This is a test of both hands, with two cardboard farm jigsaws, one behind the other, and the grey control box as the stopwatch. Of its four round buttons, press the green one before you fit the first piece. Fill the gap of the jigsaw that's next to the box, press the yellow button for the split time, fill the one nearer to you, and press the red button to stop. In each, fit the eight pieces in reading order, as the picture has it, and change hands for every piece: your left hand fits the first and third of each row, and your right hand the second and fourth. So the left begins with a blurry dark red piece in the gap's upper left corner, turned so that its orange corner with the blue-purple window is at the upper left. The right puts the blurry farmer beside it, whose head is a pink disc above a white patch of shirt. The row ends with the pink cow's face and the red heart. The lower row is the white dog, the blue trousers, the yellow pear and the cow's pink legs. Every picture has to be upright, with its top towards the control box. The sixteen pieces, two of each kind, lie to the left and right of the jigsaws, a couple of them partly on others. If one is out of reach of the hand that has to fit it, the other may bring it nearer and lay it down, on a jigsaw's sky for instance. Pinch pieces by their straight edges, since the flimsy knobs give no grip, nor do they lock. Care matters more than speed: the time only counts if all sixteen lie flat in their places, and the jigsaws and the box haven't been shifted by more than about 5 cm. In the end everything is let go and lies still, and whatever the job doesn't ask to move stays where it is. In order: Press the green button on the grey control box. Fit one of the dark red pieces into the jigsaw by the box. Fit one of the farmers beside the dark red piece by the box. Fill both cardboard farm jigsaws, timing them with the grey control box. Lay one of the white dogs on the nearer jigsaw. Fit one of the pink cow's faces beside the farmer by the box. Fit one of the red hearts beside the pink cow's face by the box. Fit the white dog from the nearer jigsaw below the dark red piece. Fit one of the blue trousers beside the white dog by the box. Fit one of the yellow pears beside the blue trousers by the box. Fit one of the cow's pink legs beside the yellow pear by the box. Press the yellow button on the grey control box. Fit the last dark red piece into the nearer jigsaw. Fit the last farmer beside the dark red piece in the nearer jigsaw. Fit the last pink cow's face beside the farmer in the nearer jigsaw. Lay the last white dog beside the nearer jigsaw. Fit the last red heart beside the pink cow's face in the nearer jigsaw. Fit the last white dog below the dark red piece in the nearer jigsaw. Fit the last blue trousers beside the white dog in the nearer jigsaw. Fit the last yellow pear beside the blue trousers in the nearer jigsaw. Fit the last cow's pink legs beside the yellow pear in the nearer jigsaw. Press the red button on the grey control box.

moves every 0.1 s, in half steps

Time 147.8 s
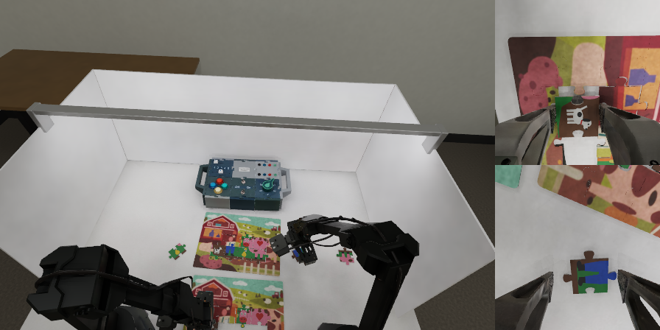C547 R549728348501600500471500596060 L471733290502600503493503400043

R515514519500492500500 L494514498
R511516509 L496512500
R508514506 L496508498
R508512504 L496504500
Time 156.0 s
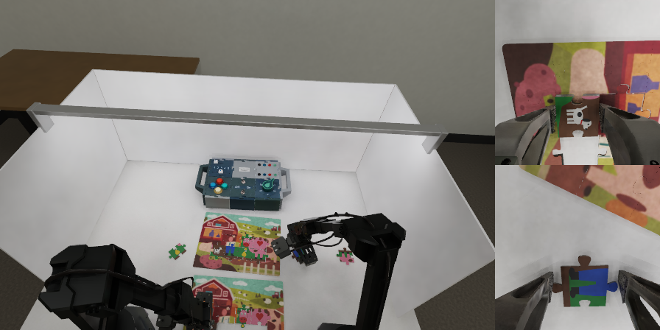C547 R551736351501600500468500595060 L470735291502600503492503400043

R502504494
R502504492
R500504494
R502504492
R502504494
R500504494 L502500500500500500514
R500502494 L502500500500500500507
R502502492496500500473
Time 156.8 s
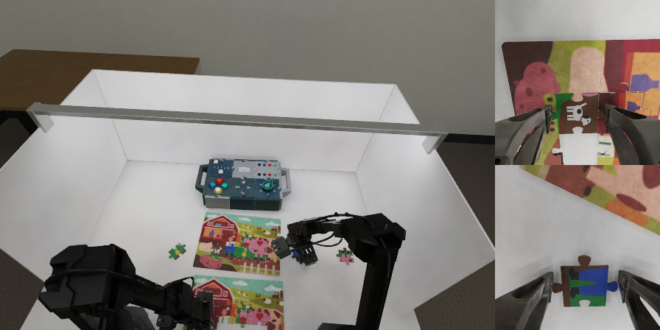C547 R551736351501600500468500595060 L470735291502600503492503400051

R502504492496500500473
R502502494498500500485
R500502494498500500491
R500502494498500500491
R500502496498500500491
R500492498 L498488500
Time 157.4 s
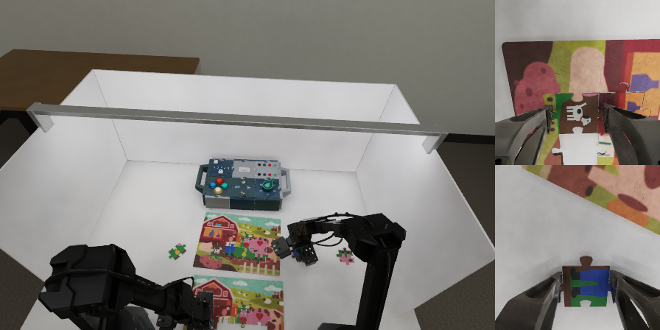C547 R551736351501600500467500594043 L470735291501600503492503400050

R502482496 L498476500
R487472487500502500490 L493464514500504498516
R475462479502504500490 L488460529500508498516
R445464455504508500490 L467466560500514500510
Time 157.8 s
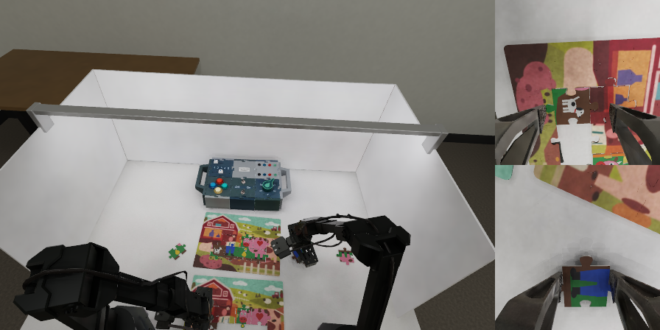C547 R550733347501600498471502596043 L469729294503600503487503401065

R420470437502508500490 L451472583500520502500
R397476418504508500490 L436482606500524502500
R388484404502510502490 L427490616498526502500
R384488401504510502490 L423496623498526502500
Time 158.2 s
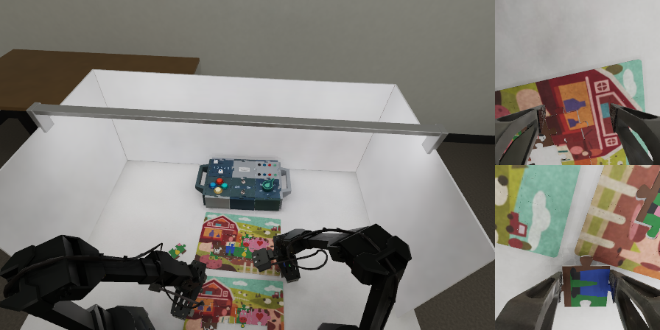C547 R533730333501600498480502598043 L460726313502600503470503405065

R384492399504510502490 L425498623498526500500
R384494397502512502490 L429500624500528500500
R386494396502510502490 L431502628500530500500
R386494396502512502490 L433504626500530500500
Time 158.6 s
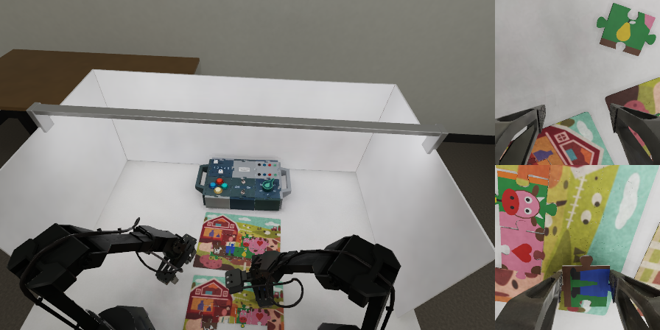C547 R516729318501600499488501599043 L449726332502600502453503412065

R384496397502512500490 L435506626500530500500
R384498401502512500490 L446508605500528500500
R386500402502510502490 L455510589500528500500
R403504418502510502490 L470514562502526500500
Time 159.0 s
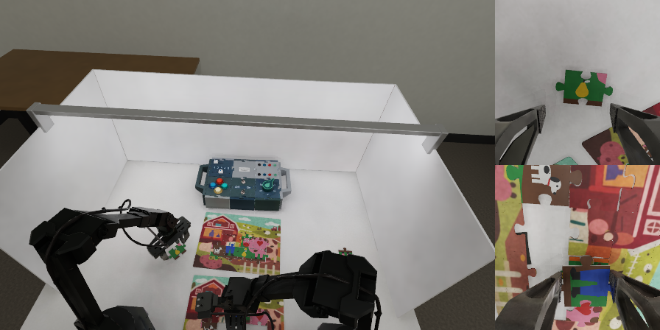C547 R495730298502600500500500600043 L438728352502600500436501423065

R418506433502510502490 L478516541502522500500
R441506455502510502490 L489516523502514500500
R456506471502508504490 L495514516504510500500
R473510486 L497512510504506500500
